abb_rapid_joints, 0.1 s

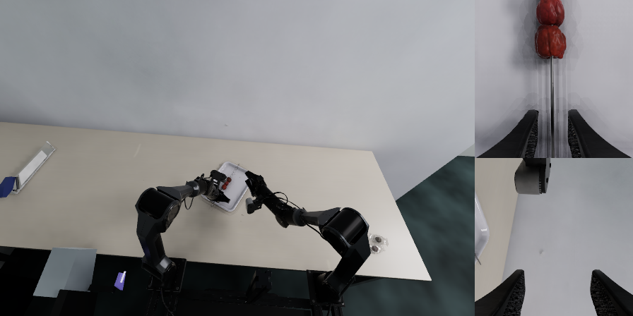R joints 41 106 -39 1 -57 -93, 353 12 185, 75 66 -6, 3 5 100, 53. L joints -24 106 -52 -5 22 4, 338 155 30, 31 -14 -94, -40 -92 0, 25. Camera -116 30 919, 62 4 -79, 7 -100 1
T_ROB_R: MoveAbsJ [40.8,105.8,-39.4,0.7,-56.5,-93.1], vmax, fine, tool0;
T_ROB_R: g_MoveTo 53.2;
T_ROB_L: MoveAbsJ [-23.6,106.1,-51.7,-4.7,21.7,4.4], vmax, fine, tool0;
T_ROB_L: g_MoveTo 25.2;

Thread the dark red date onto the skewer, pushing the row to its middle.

T_ROB_R: g_MoveTo 54.3;
T_ROB_L: MoveAbsJ [-23.4,98.2,-51.5,-3.5,29.8,3.1], vmax, fine, tool0;
T_ROB_L: g_MoveTo 25.7;
